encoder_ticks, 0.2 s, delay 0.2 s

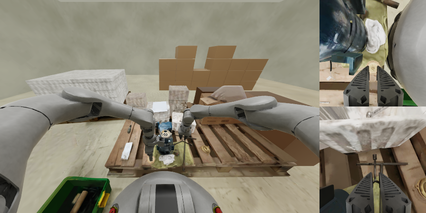R joints 34 -31 -118 -69 151 -23 -47, 613 -189 30, 25 -6 -97, -23 -97 0, 23. L joints -40 27 119 -100 -58 58 -23, 433 90 31, 0 0 -100, -100 -3 0, 29. Base. Camera 36 26 707, 87 0 -50, 0 -100 0
2432,1699,710,1262,3767,1786,1515,23,1597,2351,3405,913,1390,2711,1790,29,0,0,2048

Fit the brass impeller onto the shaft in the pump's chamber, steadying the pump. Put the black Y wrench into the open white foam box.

2431,1709,707,1279,3768,1786,1524,23,1605,2346,3409,929,1395,2703,1785,26,0,0,2048
